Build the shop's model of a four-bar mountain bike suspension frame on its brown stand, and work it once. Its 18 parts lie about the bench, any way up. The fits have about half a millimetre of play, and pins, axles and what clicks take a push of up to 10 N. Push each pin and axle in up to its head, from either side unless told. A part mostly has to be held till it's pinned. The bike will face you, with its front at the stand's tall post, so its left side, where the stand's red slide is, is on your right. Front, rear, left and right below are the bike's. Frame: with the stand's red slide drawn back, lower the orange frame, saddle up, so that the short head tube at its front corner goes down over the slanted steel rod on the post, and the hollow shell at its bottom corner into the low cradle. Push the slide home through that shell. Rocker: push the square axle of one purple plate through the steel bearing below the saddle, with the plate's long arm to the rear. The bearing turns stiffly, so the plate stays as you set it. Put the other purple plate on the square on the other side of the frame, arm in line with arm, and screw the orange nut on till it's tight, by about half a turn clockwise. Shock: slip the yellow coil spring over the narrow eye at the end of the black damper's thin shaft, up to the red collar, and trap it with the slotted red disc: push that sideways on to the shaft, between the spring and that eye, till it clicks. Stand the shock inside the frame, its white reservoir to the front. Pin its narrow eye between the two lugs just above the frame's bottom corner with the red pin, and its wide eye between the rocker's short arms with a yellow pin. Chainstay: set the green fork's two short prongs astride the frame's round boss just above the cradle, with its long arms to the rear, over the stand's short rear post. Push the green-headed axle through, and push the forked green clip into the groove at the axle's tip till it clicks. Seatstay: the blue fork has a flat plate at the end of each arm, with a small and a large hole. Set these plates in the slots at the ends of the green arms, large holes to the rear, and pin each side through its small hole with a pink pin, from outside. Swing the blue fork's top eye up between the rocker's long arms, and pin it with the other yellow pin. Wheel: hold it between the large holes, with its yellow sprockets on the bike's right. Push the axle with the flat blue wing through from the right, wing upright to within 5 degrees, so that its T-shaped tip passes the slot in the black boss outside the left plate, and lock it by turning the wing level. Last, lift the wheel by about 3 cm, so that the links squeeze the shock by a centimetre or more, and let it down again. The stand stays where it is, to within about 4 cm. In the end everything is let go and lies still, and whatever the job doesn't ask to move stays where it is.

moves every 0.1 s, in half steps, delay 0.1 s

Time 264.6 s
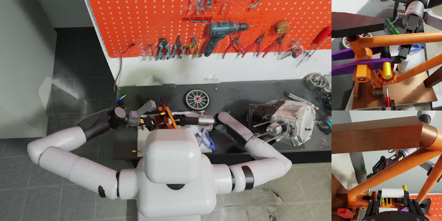C562 R505745370401505509496401509045e621724306 L490761371570569519532493406011e386687310

L514492499e502510501
L508496499
L504498498
hold
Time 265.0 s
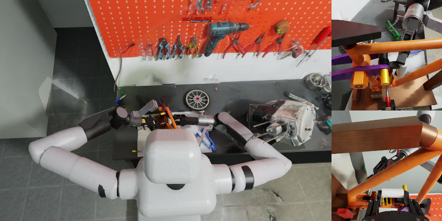C562 R505745370401505509496401509045e621724306 L492760371570569519532493405011e386688311

hold
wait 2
L502496501496500505490
L503494503492500509490
L508492506498500506490
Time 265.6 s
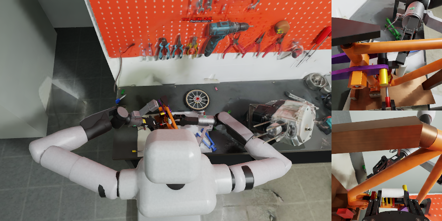C562 R505745370401505509496401509045e621724306 L492760370568572516532491406011e386687312

L506494508
L505498504
L505498504
L506498505
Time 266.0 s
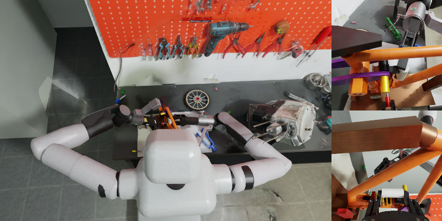C562 R505745370401505509496401509045e621724306 L493760371567572517532492406010e387687314

L507500504
L507500504
L506500502
L507500504
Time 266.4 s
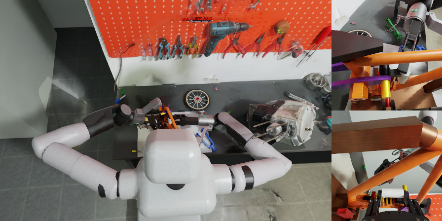C562 R505745370401505509496401509045e621724306 L494760372567572517532492406010e388687315

L509500502
L510500503
L510500503
L509498502
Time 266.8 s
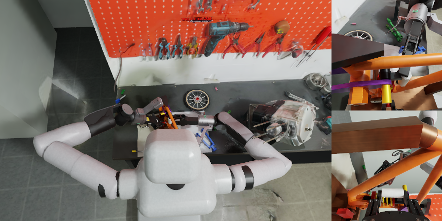C562 R505745370401505509496401509045e621724306 L496760373567572517533492406010e389687317

L504498501
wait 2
L504498501
L504498501
L504498501
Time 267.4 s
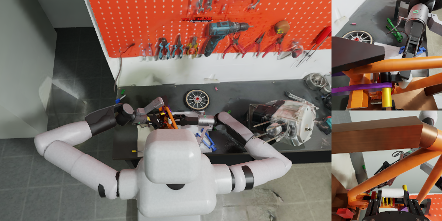C562 R505745370401505509496401509045e621724306 L496760373567572517533492406010e389687318

L506498502
L509498502
L509498502
L509500502
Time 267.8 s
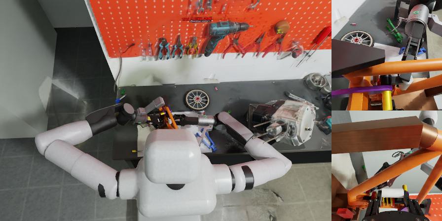C562 R505745370401505509496401509045e621724306 L497760373567572517533492406010e390687318

L509500502
L507498501
L506498499
L506498499
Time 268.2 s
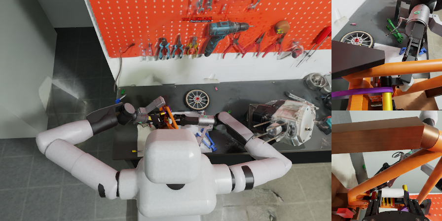C562 R505745370401505509496401509045e621724306 L498760374567572517533492406010e390687319

L504498498
L503498500
L503498500
L503498500
L503498500
L503498500
hold
hold
hold
L503498500
L504498501
L504498501
L503498500
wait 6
R501500498500498500514 L503498500500502500514
R501500498500498500511 L503498500500502500511
R502500501500500500507 L503500500500500500508
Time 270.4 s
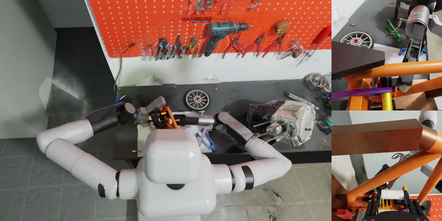C562 R505744370400505508496400509051e621725306 L499759374567572517532492406015e390687320

R502502504 L496504502
R502502504 L496502502
R503502503 L494504501
R534502502499504502500 L473484498500502503500
